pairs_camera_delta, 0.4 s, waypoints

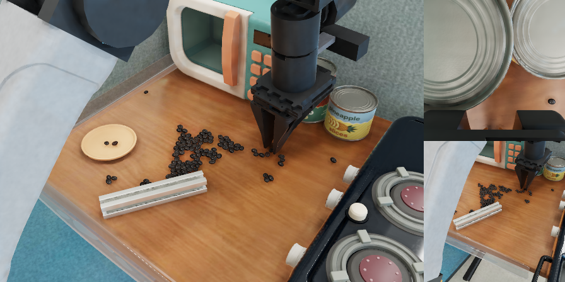R 86 4 582, 12 68 72, 67 48 -56, 15. Camera 393, -1 -76 -65

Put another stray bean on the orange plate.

position x=-2 y=+11 z=+4 rotation rx=-1.4 ry=-0.4 rz=+1.1 grip=-15
